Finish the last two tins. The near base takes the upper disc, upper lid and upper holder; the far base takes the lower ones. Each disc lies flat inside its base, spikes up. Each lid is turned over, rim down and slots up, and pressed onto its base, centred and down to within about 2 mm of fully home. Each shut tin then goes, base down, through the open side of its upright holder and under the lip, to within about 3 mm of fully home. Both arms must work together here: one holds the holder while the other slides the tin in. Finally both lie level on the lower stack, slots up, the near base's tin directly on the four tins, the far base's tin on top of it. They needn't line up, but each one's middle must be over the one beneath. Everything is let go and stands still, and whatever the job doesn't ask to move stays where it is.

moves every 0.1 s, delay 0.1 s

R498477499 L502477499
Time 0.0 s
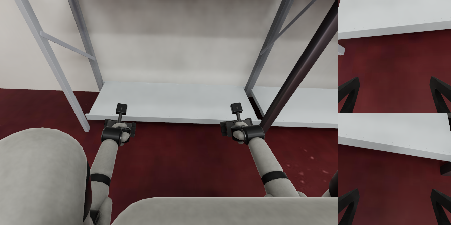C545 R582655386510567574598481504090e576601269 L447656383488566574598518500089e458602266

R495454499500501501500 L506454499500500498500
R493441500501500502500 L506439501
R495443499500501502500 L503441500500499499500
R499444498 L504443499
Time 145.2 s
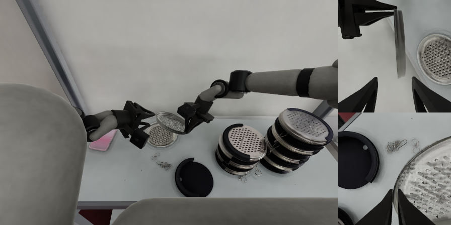C545 R517623346460586467431496573006e586536301 L486608349572550549461587469043e411542263

R498493505
R498493505
R498494504
R499495503
R499496503
R499497502
hold
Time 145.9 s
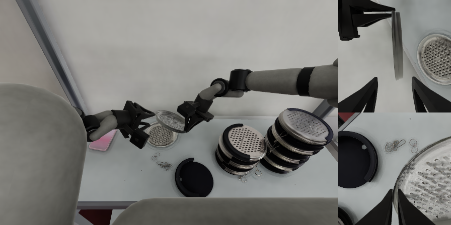C545 R517622347460586468431495572006e586536301 L486608349572550549461587469043e411542264

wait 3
L506504503499499500495
L511508506498499500495
L514509506497500499500
L509505504
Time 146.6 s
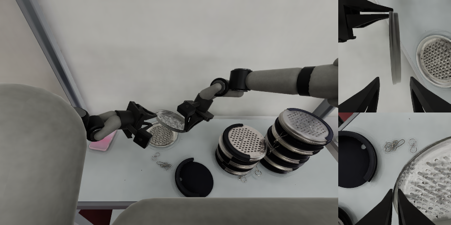C545 R517622347460586468431495573006e586536301 L489611350571551548460586467038e412545265

L507502503499499499492
L507503503499499499492
L507504502
L506504502498500499500
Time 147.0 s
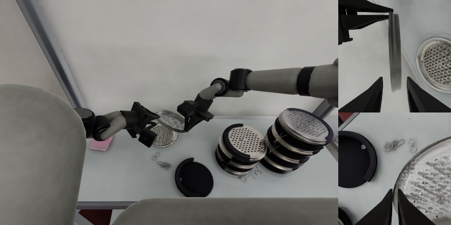C545 R517622347460586468431495573006e586536301 L492613352571551548461586466030e413548267

L506503503
L507503503
L507502502499499499500
L503501501499499499470
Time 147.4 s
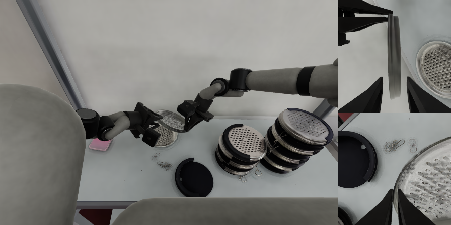C545 R517622347460586468431495573006e586536301 L494615353571552548461585465030e413551268

L501500500499500499470
L501499499499500499484
L500499500500500499487
L500499500500500499487
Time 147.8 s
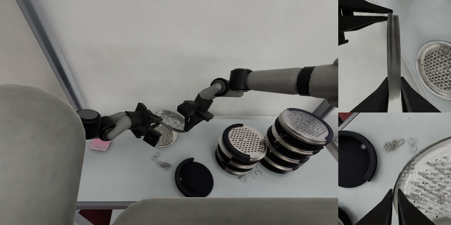C545 R517622347460586468431495573006e586536301 L494615353571552548462585464014e414551268

L500499500500500500487
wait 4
R500499500500500500514
R500499500500500500513
R500500500500499500510
R501500499 L501498499
L501498499
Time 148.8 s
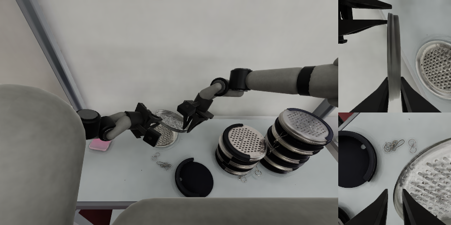C545 R517622347460586468431494572018e586535301 L494615353570552548462585464014e414551268

hold
R506490504
R511479508
R523477510 L496495496
R533481508 L491492493
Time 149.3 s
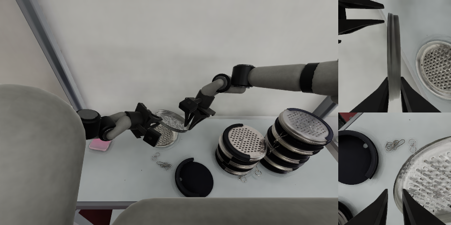C545 R519618349460586468430494571018e587534301 L494615353571552548462585464014e414551268

R538489505 L487491492
R517498508498510500505 L491494496483488489490
R493503511498518501505 L498495499467476478490
R479507510499520502508 L499499500461472475490
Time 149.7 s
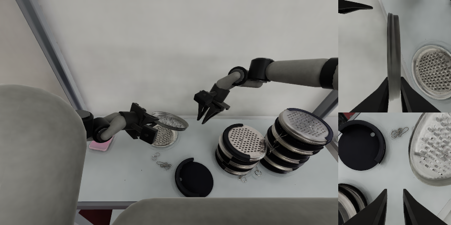C545 R529615353458586471437495578021e591531298 L491612351571551548478581447014e412547266

R477509505498518502505 L499499500461473475490
R479508507498519502507 L497501500461473476490
R480509507498519502505 L499501498461473476490
R480511505497519502508 L500499499461473475490
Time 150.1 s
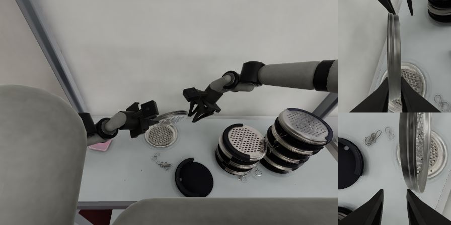C545 R521617358450585484462494592030e590532299 L491613351571551549533537413014e412546265

R478512504497519502506e498514503 L502496500462473474490
R477513503497519502508e497516504 L502495501462473475490
R477511505497519503505 L499496503462472476490
R479510507497519502507 L496501504476480481490
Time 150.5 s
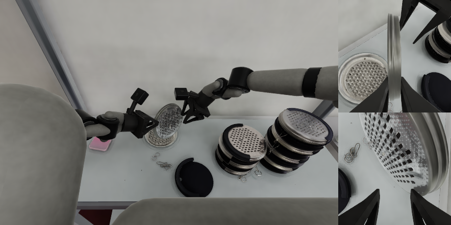C545 R514622362446584497489496599039e588536300 L491614350571552547567469433014e412546265

R478509507497519502505 L495507504489487486490
R478510506498519503508 L495512502492489487490
R478510505498519503506 L496514499491489486490
R485506501498511502500 L497512500491489486490
